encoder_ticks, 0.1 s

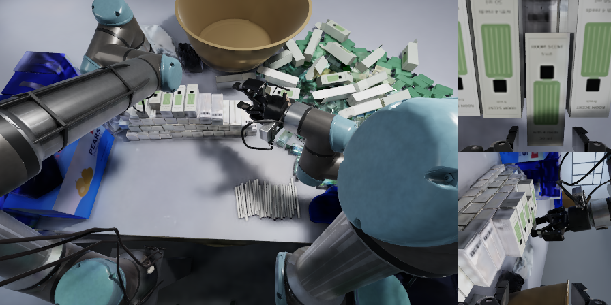R joints 83 -74 139 -217 -33 66, 500 -6 238, 59 76 -27, 17 20 96, 67. L joints 74 -74 104 -134 -86 -16, 638 281 154, 26 1 -97, -2 100 0, 59. Camera 76 1 750, 42 3 -91, 3 -100 -2
2987,1209,3635,-421,1668,2800,67,2895,1207,3231,519,1072,1865,59

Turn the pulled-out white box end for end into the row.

2987,1209,3635,-421,1668,2800,68,2895,1218,3242,497,1072,1863,55
